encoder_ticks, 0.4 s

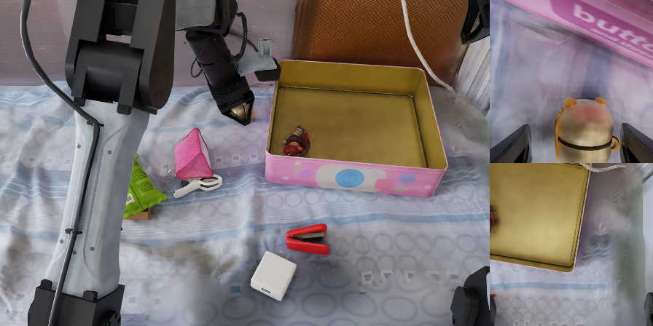R joints -12 78 98 -85 -6 -12, 273 -270 300, 44 0 -90, 2 -100 1, 98. L joints -16 138 114 -56 17 57, 472 44 21, 8 -33 -94, -96 -26 1, 61. Camera -156 51 548, 67 -2 -74, -2 -100 0
1913,2930,3166,1081,1985,1911,98,1869,3614,3346,1405,2243,2699,61

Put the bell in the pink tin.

1913,2930,3166,1081,1985,1911,98,1864,3615,3335,1410,2237,2688,46
